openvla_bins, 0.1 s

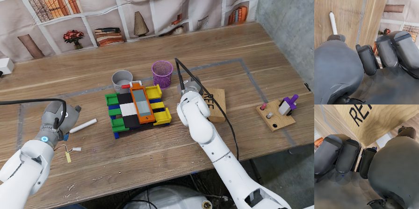R 136 -16 1007, 36 43 83, -5 90 -44, 61, tips -41 -135 230, -37 -205 231, -10 -145 131, 11 -149 125, 27 -153 115. L -291 53 798, -37 14 92, 21 -95 23, 33, tips -29 144 235, -29 185 235, -4 146 139, 19 148 135, 33 153 123. Camera 875, 0 -55 -83

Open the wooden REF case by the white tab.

128 128 128 129 127 128 150 128 127 128 128 129 128 128 128 128 128 128 128 128 128 128 128 128 128 128 128 128 94 128 128 128 128 128 128 128 128 128 128 128 128 128 128 128
